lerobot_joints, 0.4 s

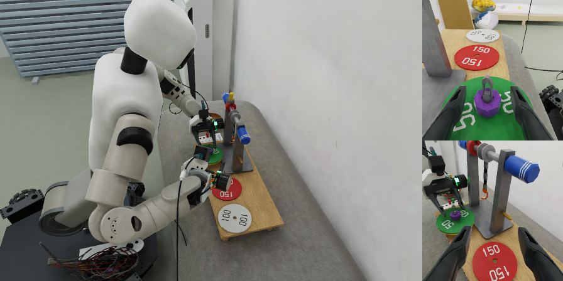R joints 24 -50 -13 -41 41 31 6, 198 -158 244, 61 77 -20, 79 -61 3, 46. L joints -53 33 -82 27 -25 -36 -38, 227 34 125, -2 -98 -21, -100 2 0, 45. Camera 41 -712 827, 19 73 -66, 97 -25 0
{"right_j1.pos": 24.2, "right_j2.pos": -49.9, "right_j3.pos": -13.2, "right_j4.pos": -40.8, "right_j5.pos": 40.6, "right_j6.pos": 30.9, "right_j7.pos": 5.7, "right_grip.pos": 100, "left_j1.pos": -53.1, "left_j2.pos": 32.7, "left_j3.pos": -81.9, "left_j4.pos": 27.0, "left_j5.pos": -24.5, "left_j6.pos": -35.6, "left_j7.pos": -38.3, "left_grip.pos": 99}

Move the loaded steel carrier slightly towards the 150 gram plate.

{"right_j1.pos": 24.2, "right_j2.pos": -49.9, "right_j3.pos": -13.2, "right_j4.pos": -40.8, "right_j5.pos": 40.6, "right_j6.pos": 30.9, "right_j7.pos": 5.7, "right_grip.pos": 100, "left_j1.pos": -53.2, "left_j2.pos": 32.7, "left_j3.pos": -81.9, "left_j4.pos": 27.0, "left_j5.pos": -24.6, "left_j6.pos": -35.6, "left_j7.pos": -38.2, "left_grip.pos": 0}
